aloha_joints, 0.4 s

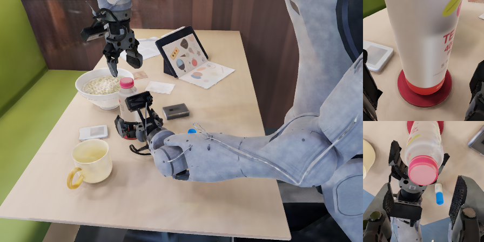R joints 32 -81 -52 -67 103 57 28, 506 -124 221, 0 2 -100, -61 -79 -2, 67. L joints 63 -94 -58 -47 94 -21 23, 490 -101 72, 61 -79 -10, -79 -61 0, 107. Camera 297 596 591, 5 -80 -60, -100 -6 0
[1.100, -1.644, -1.017, -0.818, 1.649, -0.369, 0.405, 0.89, 0.562, -1.412, -0.912, -1.162, 1.799, 0.999, 0.483, 0.56]

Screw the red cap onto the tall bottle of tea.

[1.243, -1.544, -1.042, -1.071, 1.619, -0.403, 0.321, 0.90, 0.700, -1.437, -1.012, -1.190, 1.808, 0.978, 0.608, 0.56]
